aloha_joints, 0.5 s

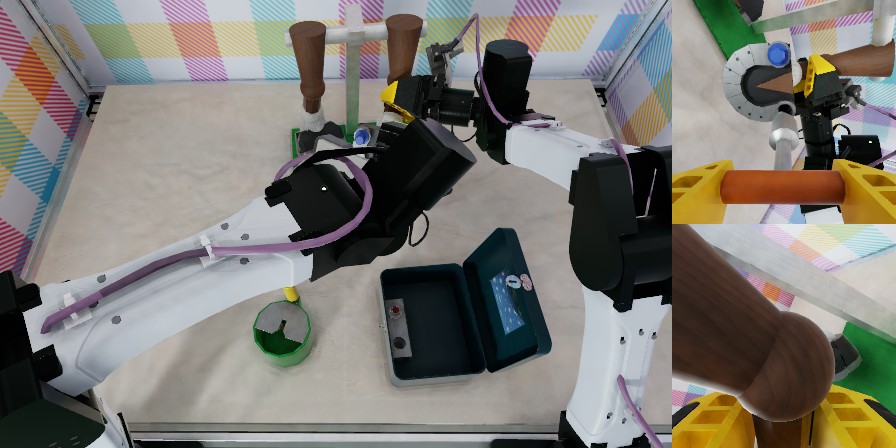R joints 9 128 91 19 -62 47, 531 -78 175, 31 94 -14, 40 -26 -88, 29. L joints -58 106 99 -37 -36 -113, 340 -68 249, 80 -19 -57, 52 -24 82, 64. Camera 1 -3 701, 49 2 -87, 0 -100 -2
[-1.015, 1.859, 1.736, -0.647, -0.624, -1.977, 0.68, 0.164, 2.237, 1.594, 0.339, -1.086, 0.822, 0.31]

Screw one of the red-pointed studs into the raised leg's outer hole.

[-0.989, 1.927, 1.772, -0.603, -0.620, -1.847, 0.56, 0.164, 2.237, 1.594, 0.339, -1.086, 0.822, 0.00]
